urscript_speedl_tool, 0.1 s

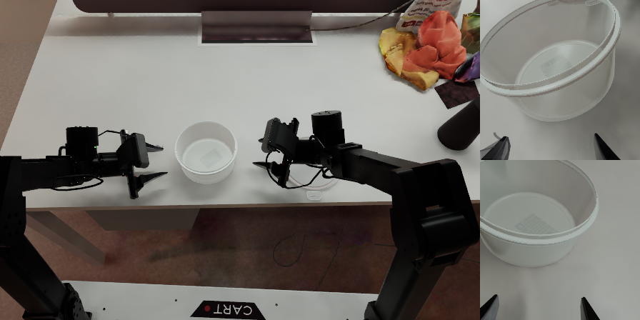R 67 719 432, -81 50 29, 24 -16 96, 59. L -187 737 413, 84 43 32, 24 24 -94, 61. Camera 793, 2 87 49, 100 -2 0

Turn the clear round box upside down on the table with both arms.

speedl(in_tool([-0.003, -0.005, 0.018, 0.08, 0.09, -0.15]), a=5) # right
rq_move(81) # right
speedl(in_tool([0.000, 0.000, 0.000, 0.00, 0.00, 0.00]), a=5) # left
rq_move(80) # left
